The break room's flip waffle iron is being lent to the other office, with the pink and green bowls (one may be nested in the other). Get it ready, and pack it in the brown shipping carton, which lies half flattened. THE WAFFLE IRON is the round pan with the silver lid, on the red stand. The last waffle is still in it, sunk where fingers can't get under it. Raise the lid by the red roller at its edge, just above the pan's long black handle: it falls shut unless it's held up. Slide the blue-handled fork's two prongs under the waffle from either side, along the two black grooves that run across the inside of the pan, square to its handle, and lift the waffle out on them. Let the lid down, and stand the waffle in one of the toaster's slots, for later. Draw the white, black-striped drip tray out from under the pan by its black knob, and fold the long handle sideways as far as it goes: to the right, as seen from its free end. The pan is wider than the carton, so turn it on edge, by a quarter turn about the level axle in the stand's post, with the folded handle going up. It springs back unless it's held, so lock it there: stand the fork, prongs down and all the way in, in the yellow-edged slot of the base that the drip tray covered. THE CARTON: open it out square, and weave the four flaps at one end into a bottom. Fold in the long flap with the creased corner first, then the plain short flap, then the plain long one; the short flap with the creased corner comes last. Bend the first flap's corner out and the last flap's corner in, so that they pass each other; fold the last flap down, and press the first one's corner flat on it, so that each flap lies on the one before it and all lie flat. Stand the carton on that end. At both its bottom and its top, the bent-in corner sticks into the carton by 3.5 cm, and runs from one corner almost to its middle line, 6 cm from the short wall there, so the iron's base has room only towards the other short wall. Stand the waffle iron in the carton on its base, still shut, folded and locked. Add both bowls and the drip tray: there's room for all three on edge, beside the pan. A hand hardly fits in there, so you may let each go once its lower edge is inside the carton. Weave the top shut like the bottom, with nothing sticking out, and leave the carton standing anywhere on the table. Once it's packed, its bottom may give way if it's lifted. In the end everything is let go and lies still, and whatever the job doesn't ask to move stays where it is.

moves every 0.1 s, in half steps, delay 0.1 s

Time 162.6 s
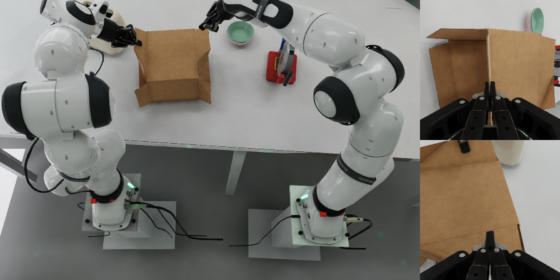C566 R493732466436577507510500599000e590661357 L436745457566572520574432502004e423653336

R512496501 L498504500
R508496502 L498504500
R504498500 L498504500
R502498500 L498504500
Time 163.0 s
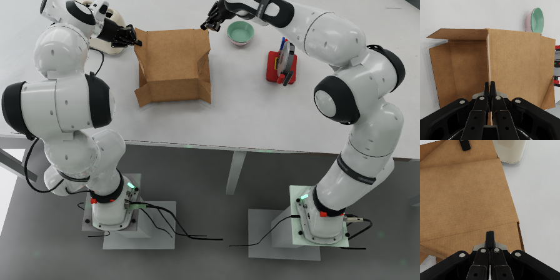C566 R495732466437577506510500600000e590661357 L436745457566572520574432502004e423653336

L498504500
L498504500
R502524498 L498504500
R502550498500498502500 L498504500
R508568498 L498504500
R510578497 L498504500
R512574501 L498504500
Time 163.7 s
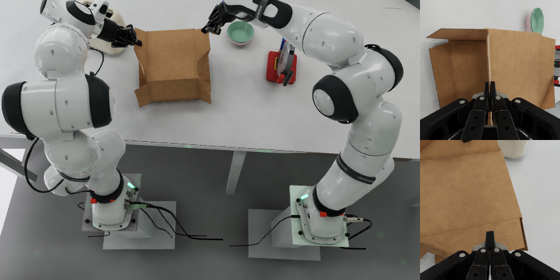C566 R496738466438578504508501600000e589662359 L436745457566572520574432502004e423653336

R514566499502502506500 L498504500
R508562498502502506500 L498504500
R502560496502502506500 L498504500
R490560495502502506500 L498504500
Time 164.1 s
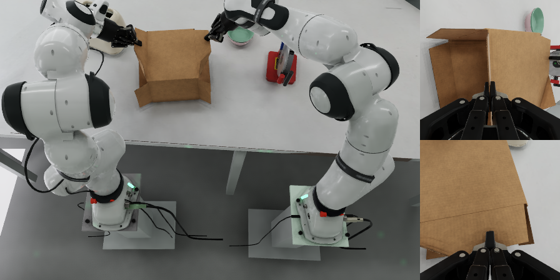C566 R498748466438578503507502600000e588663361 L436745457566572520574432502004e423653336

R480562495502504506500 L498504500
R468558494504504506500 L498504500
R458554492504504506500 L498504500
R447544491504502504500 L498504500
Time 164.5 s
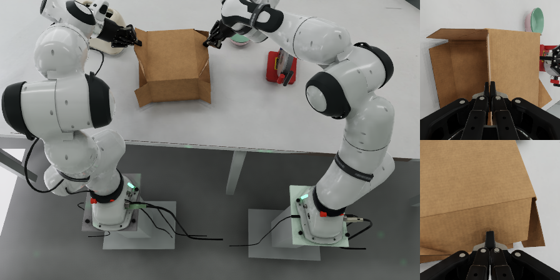C566 R496756466437578503507502600000e587665363 L436745457566572520574432502004e423653336

R439534491 L498504500
R450520495 L498504500
R460510498502504504500 L498504500
R474506501502504504500 L498504500
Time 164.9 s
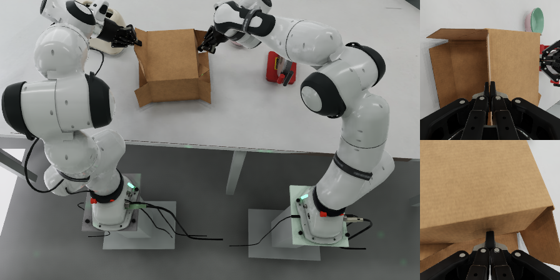C566 R491761464437578503507501600000e584667365 L436745457566572520574432502004e423653336

R480502501500504506500 L498504500
R510500507500506506500 L498504500
R541498512500506506500 L498504500
R569496519500504504500 L498504500
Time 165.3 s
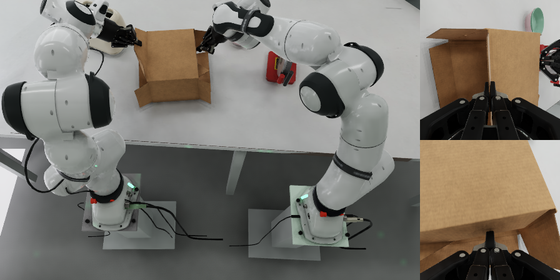C566 R491761465437578504507501600000e584668366 L436745457566572520574432502004e423653336

R561496511 L498504500
R570492506 L498504500
R574488502 L498504500
R584484504 L498504500
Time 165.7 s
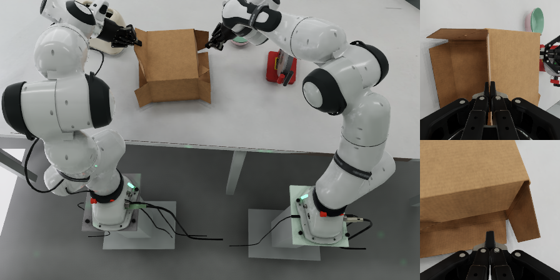C566 R500762470438578504508501600000e587668367 L436745457566572520574432502003e423653336

R565484525 L498504500
R542484546 L498504500
R515486565 L498504500
R494490582 L498504500
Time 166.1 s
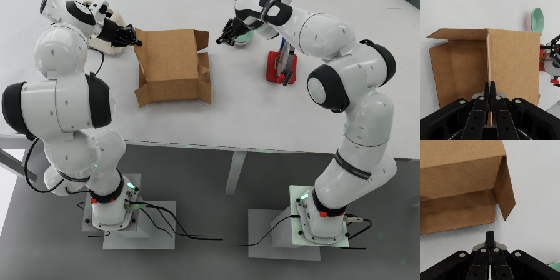C566 R510761476437578504509501600000e590668369 L436745457566572520574432502003e423653336

R483502597 L498504500
R479510603 L498504500
R456518582 L498504500
R435518557 L498504500
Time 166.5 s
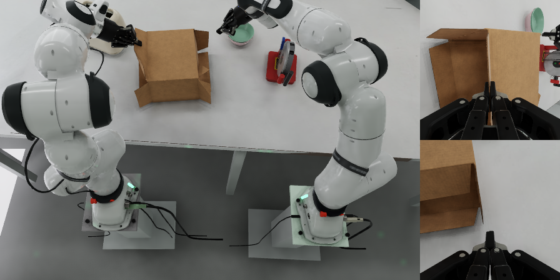C566 R510759487436577505508500600000e588674375 L436745457566572520574432502003e423653336

R419518520 L498504500
R410512493 L498504500
R430506467 L498504500
R456500454 L498504500
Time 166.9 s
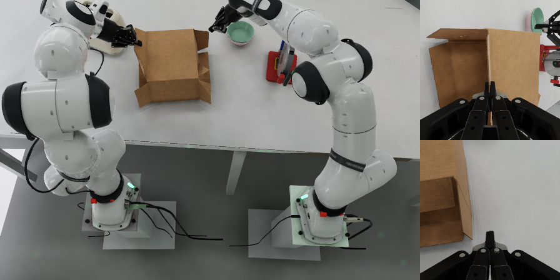C566 R500762491436577503507502600000e584681381 L436745457566572520574432502004e423653336

R481498445 L498504500
R499496434502506500500 L498504500
R500492422502506500500 L498504500
R494490412 L498504500
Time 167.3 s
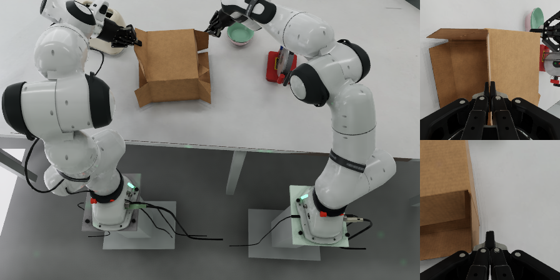C566 R496763486436577503507501600000e583679378 L436745457566572520574432502003e423653336

R478490413 L498504500
R466492420 L498504500
R455492432 L498504500
R447494443500504504500 L498504500
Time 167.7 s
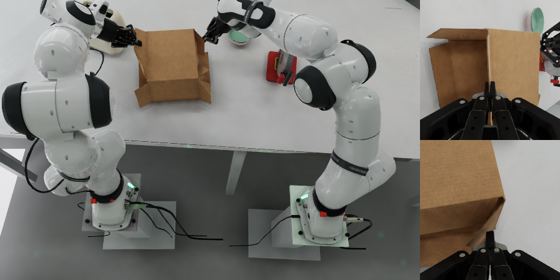C566 R493763477437578503506501600000e583674373 L436745457566572520574432502004e423653336

R460494458500506504500 L498504500
R474494467500506504500 L498504502
R487492477500506504500 L498504502
R491492478498506504500 L498504502
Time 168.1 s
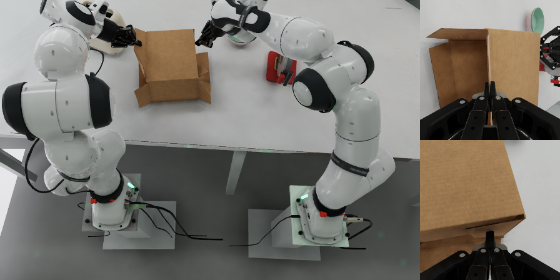C566 R488763474437578504506500600000e582674372 L436745456566572520574432502004e423653336

R521494475498506504500 L498504502
R549498472498506504500 L498504502
R570498468500506504500 L498504502
R588504464502504506500 L498504502
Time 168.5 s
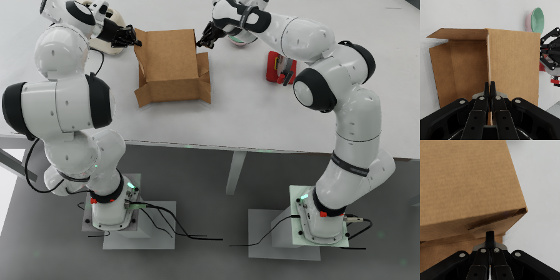C566 R491764473437578503507501600000e583673371 L436745456566573520574432502004e423653336

R596508457502502506500 L498504502
R586510454 L498504502
R573524444 L498504502
R561536437 L498504502
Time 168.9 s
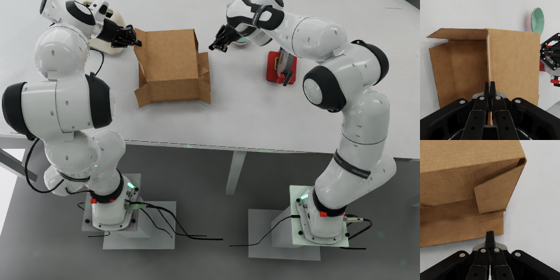C566 R504767471437577503507502600000e588669369 L436745456566573520574432502003e423653336

R545536440 L498504502
R531542446 L498504502
R520538453504504502500 L498504502
R510528463504504502500 L498504502
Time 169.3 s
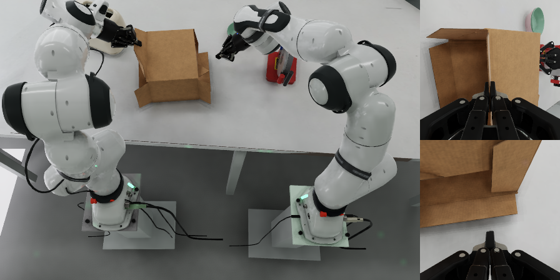C566 R510774465436577502506502600000e590667367 L436745456566573520574432502003e423653336

R503524472504504502500 L498504502
R499520478504506502500 L498504502
R495520482504506502500 L498504502
R497516486504504502500 L498504502
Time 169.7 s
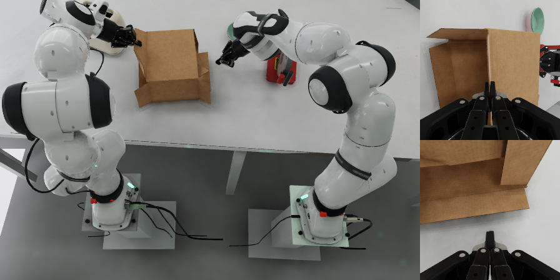C566 R510778461436577502507502600000e590667367 L436745456566573520574432502004e423653336

R497518490504504502500 L498504502
R498518492504504502500 L498504502
R496522494504504502500 L498504502
R494524492504504502500 L498504502
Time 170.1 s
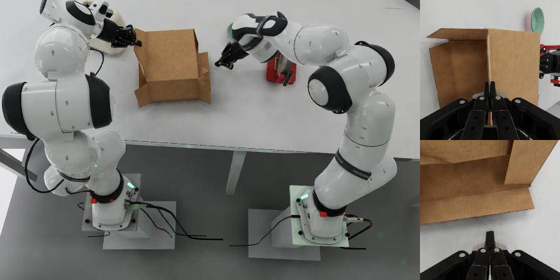C566 R509780460436577502506502600000e589667367 L436745456566573520574432502004e423653336

R494524492504504502500 L498504502
R496520494504504502500 L498504502
R498514496504506500500 L498504502
R500508498504506500500 L498504502
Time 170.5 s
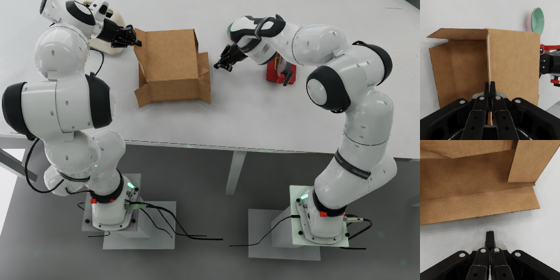C566 R508782460436577502506503600000e589668368 L436745456566573520574432502004e423653336

R500506498504506502500 L498504502
R500504498504504502500 L498504502
R500506498504504502500 L498504502
R500506498504504502500 L498504502
R500506498504504502500 L498504502
R490506497504506502500 L498504502
R478508495504506502500 L498504502
R468510494506506502500 L498504502
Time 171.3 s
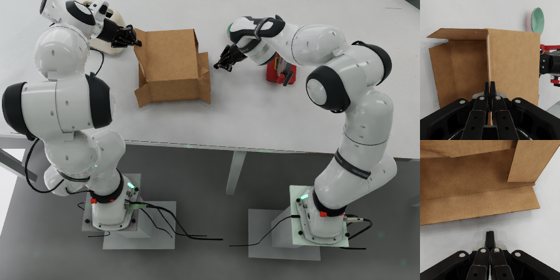C566 R508783460436577503507502600000e588668368 L436745456566573520574432502003e423653336

R462510494506506502500 L498504502
R452502496504506502500 L498504502
R446492501504506502500 L498504502
R446478509502508502500 L498504502
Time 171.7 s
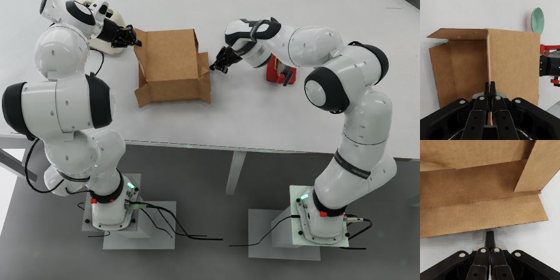C566 R503783458436577503506501600000e587668368 L436745456566573520574432502004e423653336

R449470515502508500500 L498504502
R447468517502508500500 L498504502
R445470517502506498500 L498504502
R441478513502506498500 L498504502
